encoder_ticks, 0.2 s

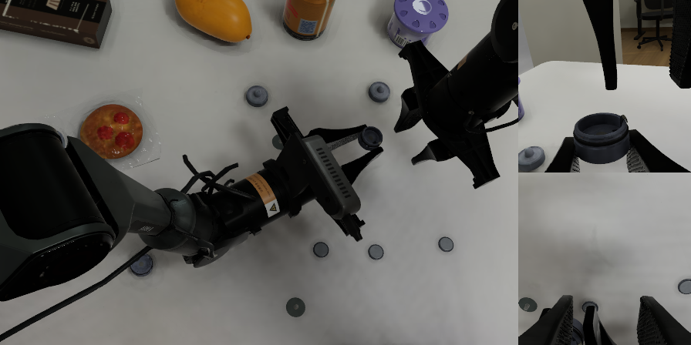R joints 5 96 -56 8 51 67, 295 -250 120, 2 13 -99, -91 -41 -7, 34. L joints -59 144 -72 1 -64 4, 303 -199 88, 52 -85 -6, -86 -52 -4, 25. Camera 3 -6 708, 39 -10 -92, -1 -99 10
2102,3137,1411,2142,2631,2813,34,1372,3687,1231,2061,1316,2088,25

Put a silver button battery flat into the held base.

2056,3119,1551,2082,2521,2779,34,1374,3684,1223,2061,1339,2105,6
